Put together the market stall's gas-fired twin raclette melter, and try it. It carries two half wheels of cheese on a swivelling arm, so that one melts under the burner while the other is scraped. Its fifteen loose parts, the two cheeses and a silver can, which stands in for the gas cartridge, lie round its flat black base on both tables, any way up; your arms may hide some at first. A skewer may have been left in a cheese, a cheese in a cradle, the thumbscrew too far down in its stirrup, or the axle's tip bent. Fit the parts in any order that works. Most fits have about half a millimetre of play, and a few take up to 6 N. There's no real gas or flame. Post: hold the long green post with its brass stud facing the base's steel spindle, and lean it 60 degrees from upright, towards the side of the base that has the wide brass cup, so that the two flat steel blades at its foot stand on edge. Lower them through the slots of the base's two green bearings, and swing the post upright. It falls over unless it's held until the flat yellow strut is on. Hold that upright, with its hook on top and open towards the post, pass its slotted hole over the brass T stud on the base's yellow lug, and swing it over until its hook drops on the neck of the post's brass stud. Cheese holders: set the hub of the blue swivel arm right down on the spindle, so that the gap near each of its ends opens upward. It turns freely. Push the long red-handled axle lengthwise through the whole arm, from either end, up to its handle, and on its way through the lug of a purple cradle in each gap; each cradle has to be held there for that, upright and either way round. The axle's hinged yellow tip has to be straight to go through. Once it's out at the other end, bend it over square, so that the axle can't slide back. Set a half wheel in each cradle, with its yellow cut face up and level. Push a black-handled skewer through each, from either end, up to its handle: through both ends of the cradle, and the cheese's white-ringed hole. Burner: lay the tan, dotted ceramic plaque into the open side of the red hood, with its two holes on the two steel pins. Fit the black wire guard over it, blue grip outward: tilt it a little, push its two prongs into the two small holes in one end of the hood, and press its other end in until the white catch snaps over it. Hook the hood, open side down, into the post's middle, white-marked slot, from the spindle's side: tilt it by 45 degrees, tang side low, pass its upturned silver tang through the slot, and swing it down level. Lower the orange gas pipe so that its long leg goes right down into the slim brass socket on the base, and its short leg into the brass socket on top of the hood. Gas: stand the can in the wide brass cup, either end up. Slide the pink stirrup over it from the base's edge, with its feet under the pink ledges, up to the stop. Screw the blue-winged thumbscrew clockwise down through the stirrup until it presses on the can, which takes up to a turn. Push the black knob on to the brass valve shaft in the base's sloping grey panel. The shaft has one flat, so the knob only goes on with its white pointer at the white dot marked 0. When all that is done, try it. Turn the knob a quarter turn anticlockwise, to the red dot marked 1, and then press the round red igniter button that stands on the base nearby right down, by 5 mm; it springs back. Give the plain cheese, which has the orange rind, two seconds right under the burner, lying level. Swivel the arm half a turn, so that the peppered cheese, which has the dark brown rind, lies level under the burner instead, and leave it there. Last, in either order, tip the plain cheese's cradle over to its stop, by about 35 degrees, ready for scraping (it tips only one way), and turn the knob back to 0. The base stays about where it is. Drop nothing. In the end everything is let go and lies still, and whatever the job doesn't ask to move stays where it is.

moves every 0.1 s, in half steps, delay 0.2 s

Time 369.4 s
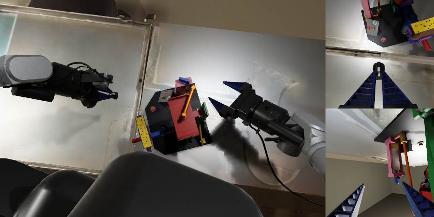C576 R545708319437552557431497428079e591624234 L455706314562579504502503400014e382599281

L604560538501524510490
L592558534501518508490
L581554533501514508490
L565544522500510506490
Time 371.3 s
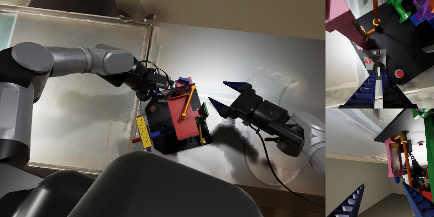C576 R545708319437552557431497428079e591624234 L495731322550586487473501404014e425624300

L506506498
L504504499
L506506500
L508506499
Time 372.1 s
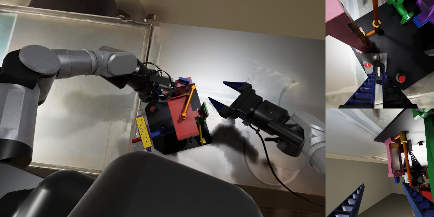C576 R545708319437552557431497428079e591624234 L497734321550586487473501404014e428626299

L506504500
L504504499
L504504499
L500500500
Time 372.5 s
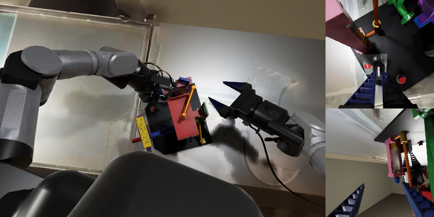C576 R545708319437552557431497428079e591624234 L497734321549586486473501404014e428627299

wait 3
L500500500500500500514
L500500500500500500509
L500500500500500500506
hold
hold
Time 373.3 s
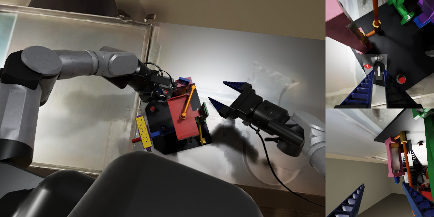C576 R545708319437552557431497428079e591624234 L497734321550586486473501404023e428627299

hold
L496492501
L491484503
L484472503
L482464502
L488470502
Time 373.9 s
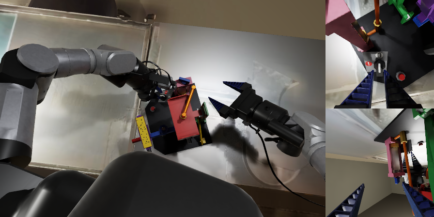C576 R545708319437552557431497428079e591624234 L496732322549586487473500404023e426625300

L494480500
L497492497
hold
L502500495
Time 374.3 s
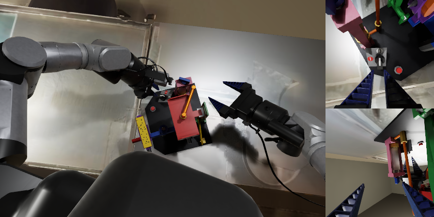C576 R545708319437552557431497428079e591624234 L493727323550586487473501404023e423620301

L502500495
L501500496
L502500495
L502500495
L502500495
L502500495
L502500495
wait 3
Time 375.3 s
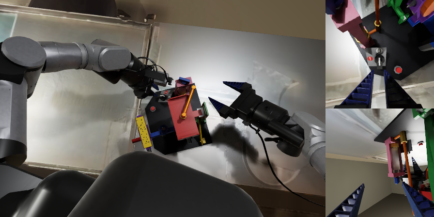C576 R545708319437552557431497428079e591624234 L493727322550586487473501404023e422621301

hold
L494500500497500492500
L486500503495500485500
L472504516494496477500
L469504519491494469500
L470508517492494477500
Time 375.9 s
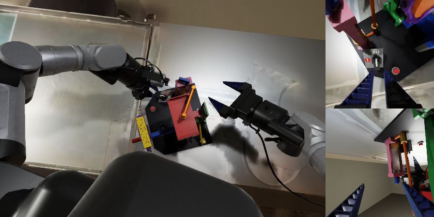C576 R545708319437552557431497428079e591624234 L492726321556581483470500404023e420624299

L479508513495494487500
L491502511498496494500
L493502509
L498500507
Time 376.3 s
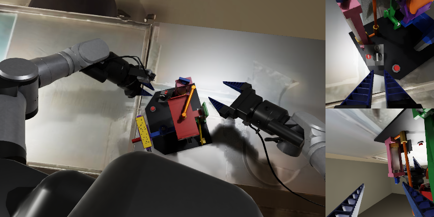C576 R545708319437552557431497428079e591624234 L488727323568571480472500404023e416632294

L498500507
L498500507
L496498508
L496498508
L496500506
L498500505
L498498507
L496498506
L496500506
L498500505
L499500504
L499500504
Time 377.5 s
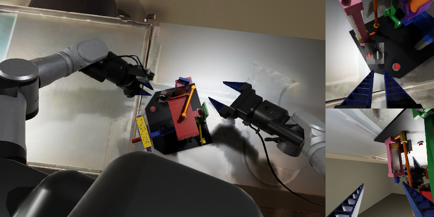C576 R545708319437552557431497428079e591624234 L488727323568571480472500404023e417633294

L499500504
L499500504
L498500505
L497500503
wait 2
L506508498
L514514497
L520522495
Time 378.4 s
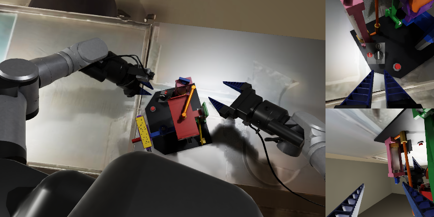C576 R545708319437552557431497428079e591624234 L488728323568571481473500404023e417633294

L520524495
L520524495
L518524496
L514518497
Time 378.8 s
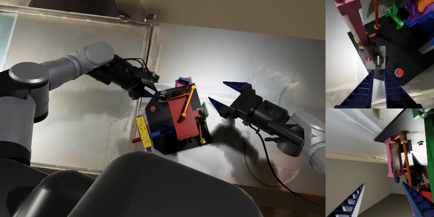C576 R545708319437552557431497428079e591624234 L492731322568571481473500404023e421636293

L511514496
L504508499
hold
hold
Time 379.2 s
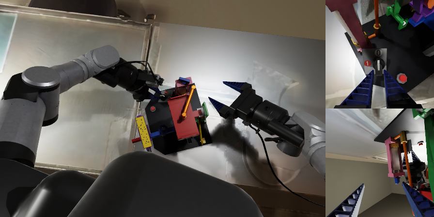C576 R545708319437552557431497428079e591624234 L495735321568571481473500404023e426639292

hold
hold
L500500500501500502477
L500500500501500502477
L502500499500502500487
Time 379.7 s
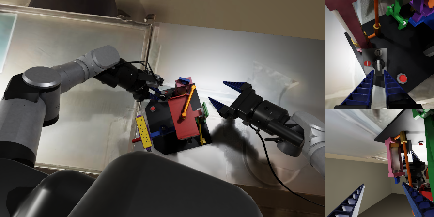C576 R545708319437552557431497428079e591624234 L495735321568571481473500404018e427639292

L500500500500502500487
L500500500500500500487
hold
hold
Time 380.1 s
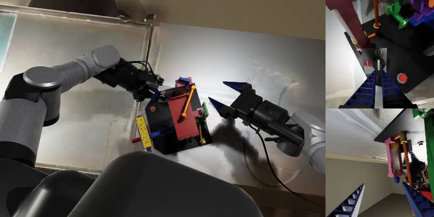C576 R545708319437552557431497428079e591624234 L495735321568571481473500404014e427639292

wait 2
L499500498494494502490
L501498497487486505490
L501498497480480505490
L501500497477476506490
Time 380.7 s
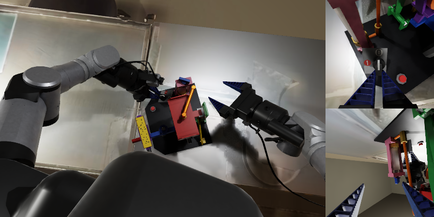C576 R545708319437552557431497428079e591624234 L495735321568571481475498403014e427639292

L501500497475476507490
L501500497477476506490
L499500498477474506490
L499498498475476507490
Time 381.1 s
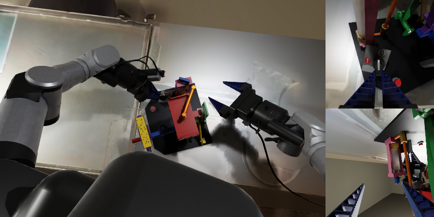C576 R545708319437552557431497428079e591624234 L495735321568571481495478403014e428639292

L501498497475476507490
L499500498477474508490
L501500497477474508490
L501498497477476506490
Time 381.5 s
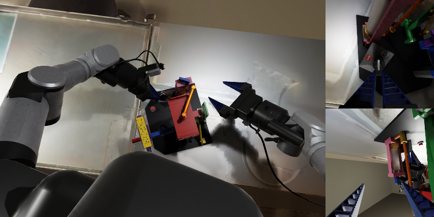C576 R545708319437552557431497428079e591624234 L495735320568570481516460410014e429639292

L501498497475476507490
L501498497475476507490
L502498499475476508490
L501498497475476508490
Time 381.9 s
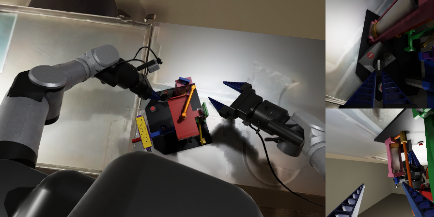C576 R545708319437552557431497428079e591624234 L496735320568570481535446423014e429638292

L501498497477476506490
L502498499477474506490
L502498499475474507490
L502498499475476507490
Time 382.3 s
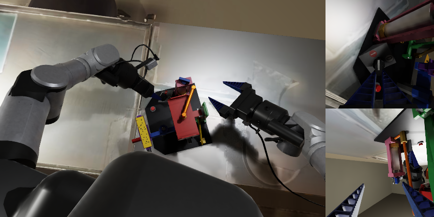C576 R545708319437552557431497428079e591624234 L496734320568571481551436443014e430638293

L502498499475476508490
L502498499477476508490
L502498499477476506490
L502498499477476506490
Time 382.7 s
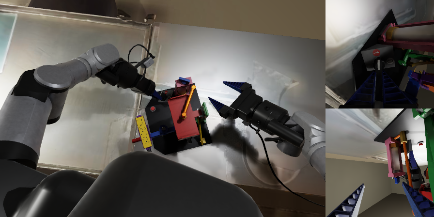C576 R545708319437552557431497428079e591624234 L496734319568571481564430468014e431638293

L500498500483482506490
L500500500489488504490
L500500500494494502490
hold
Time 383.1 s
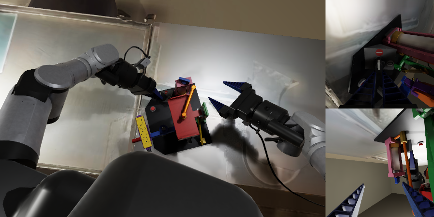C576 R545708319437552557431497428079e591624234 L496734319568571481570430487014e431638293

hold
hold
L500500500500500500514
L500500500500500500509
L500500500500500500506
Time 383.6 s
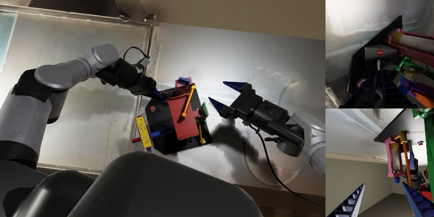C576 R545708319437552557431497428079e591624234 L497734319568571481571430491015e431638293

hold
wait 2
L491490503
L480480505
L469470509503498497500
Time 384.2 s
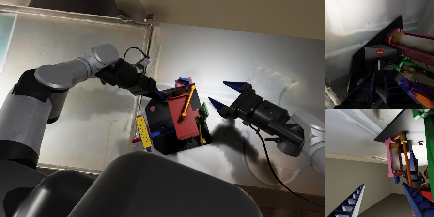C576 R545708319437552557431497428079e591624234 L496734319568571481571430491023e431638293

L462466507508498493500
L452480508524488483500
L453494506537478472500
L448502497539470478500
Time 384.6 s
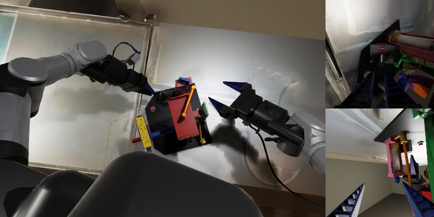C576 R545708319437552557431497428079e591624234 L488728323571569489568428488023e416633293

L449500501541462484500
L457500498535458498500
L460502495529452511500
L484494491516468516500
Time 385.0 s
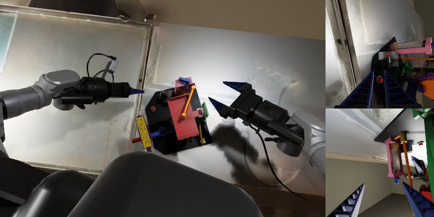C576 R545708319437552557431497428079e591624234 L477729325577558527564426480023e394637277

L497498486501480516500
L502494493500484519500
L504498488499484522500
L515500482484492533500
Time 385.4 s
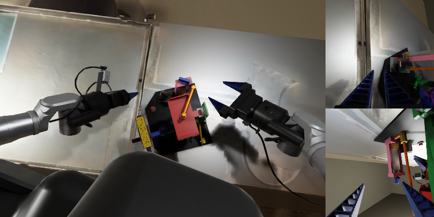C576 R545708319437552557431497428079e591624234 L471730324559564550577437489023e388640266

L527500474471498544500
L535490484476510534500
L535492484479514520500
L522498490481512519500
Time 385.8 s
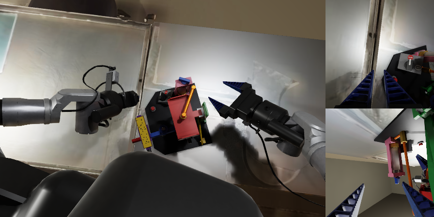C576 R545708319437552557431497428079e591624234 L473731320536583542591459502023e394634279

L521500493479510518500
L521500495480512515500
L522500497481516513500
L523502494479516512500
